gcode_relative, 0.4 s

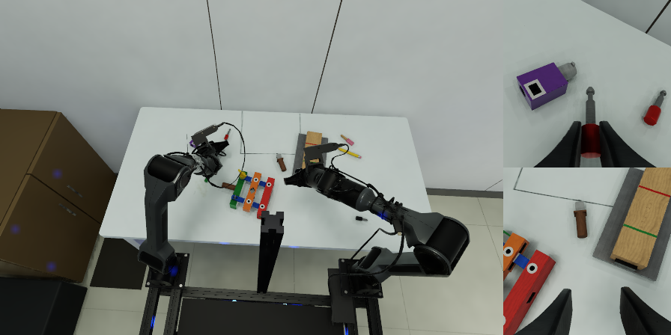R 273 -123 191, 55 14 -82, 24 -97 0, 37. L 462 228 54, 77 18 -61, 40 -89 23, 13. Camera -179 21 1016, 49 3 -87, 4 -100 -1

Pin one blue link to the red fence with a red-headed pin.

T1 G91 G1 X0.0 Y0.0 Z0.0 A0.0 B0.0 C0.0 S36.9
T2 G91 G1 X-13.6 Y-15.6 Z11.0 A-14.8 B1.9 C1.9 S0.0
